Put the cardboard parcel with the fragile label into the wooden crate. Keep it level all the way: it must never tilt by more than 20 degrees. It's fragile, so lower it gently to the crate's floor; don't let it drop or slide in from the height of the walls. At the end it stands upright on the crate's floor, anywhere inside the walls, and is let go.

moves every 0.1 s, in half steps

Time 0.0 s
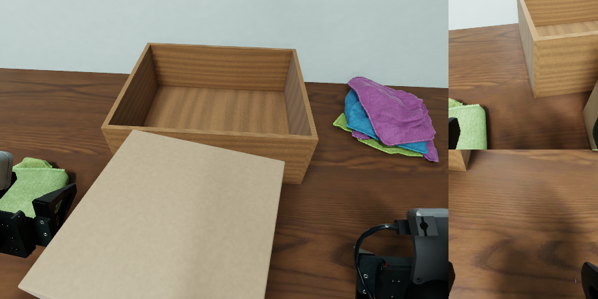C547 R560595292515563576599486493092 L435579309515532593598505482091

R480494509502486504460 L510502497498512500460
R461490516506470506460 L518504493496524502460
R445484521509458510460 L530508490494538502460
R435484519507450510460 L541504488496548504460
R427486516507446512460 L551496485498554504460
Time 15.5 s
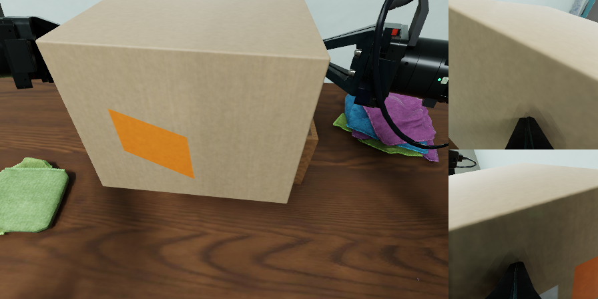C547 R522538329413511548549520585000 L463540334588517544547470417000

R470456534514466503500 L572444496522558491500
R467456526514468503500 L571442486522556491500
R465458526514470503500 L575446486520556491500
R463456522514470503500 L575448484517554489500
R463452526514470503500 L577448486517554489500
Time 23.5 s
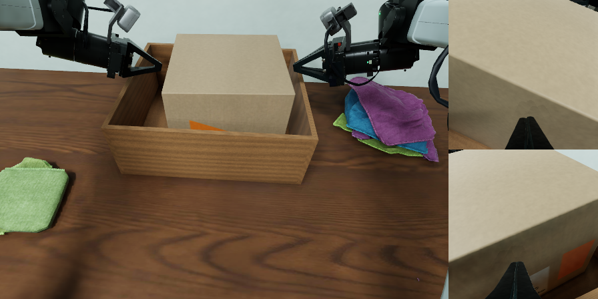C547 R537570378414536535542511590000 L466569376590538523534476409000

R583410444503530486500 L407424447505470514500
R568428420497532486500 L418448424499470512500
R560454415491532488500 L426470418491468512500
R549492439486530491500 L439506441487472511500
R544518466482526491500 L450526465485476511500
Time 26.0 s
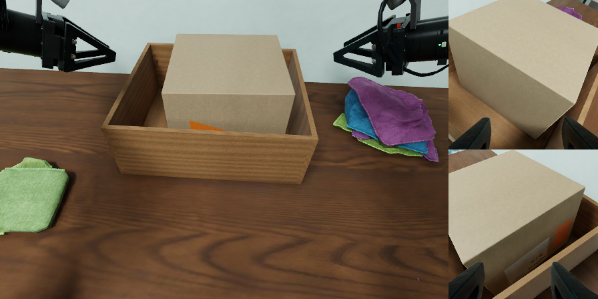C547 R548554361425541551559508580058 L452555360581543540552479417058

R500498500502500500540 L502496500500502500540
R500498500502500500523 L502496500502502500522
R500500500500500500507 L502496502502500500507
L502496504
L502496502
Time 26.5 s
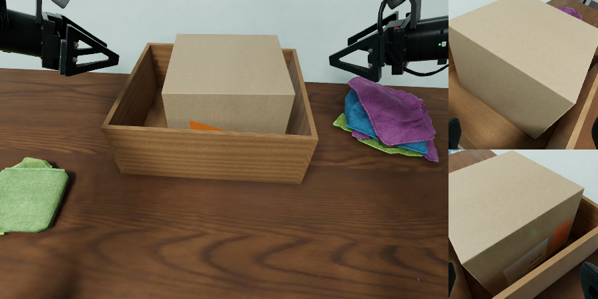C547 R548554361425541552559507580091 L452555360581543540552479417089

hold
hold
hold
hold
hold
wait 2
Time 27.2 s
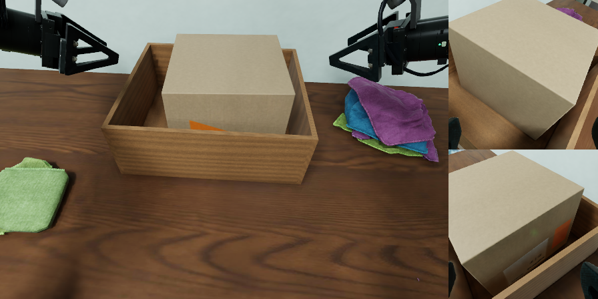C547 R548554361425541552559507580091 L451555360581543540552479417089

hold
hold
hold
hold
hold
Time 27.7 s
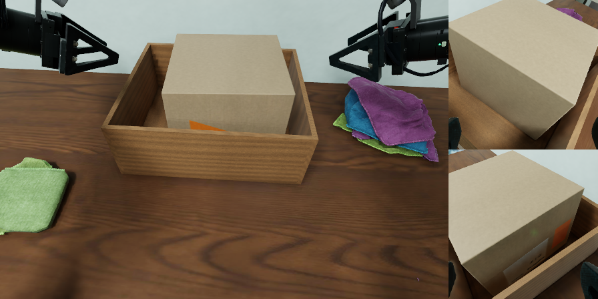C547 R548554361425541552559507580091 L451555360581543540552479417089

hold
hold
hold
hold
hold
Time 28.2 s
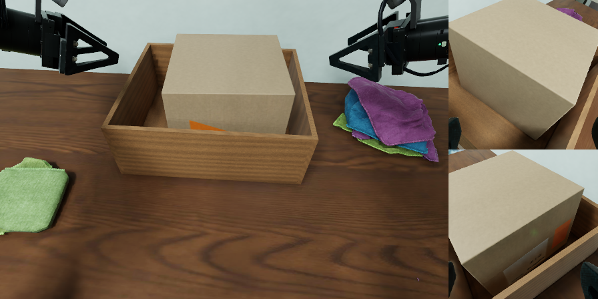C547 R548554361425541552559507580091 L451555360581543540552479417089

done
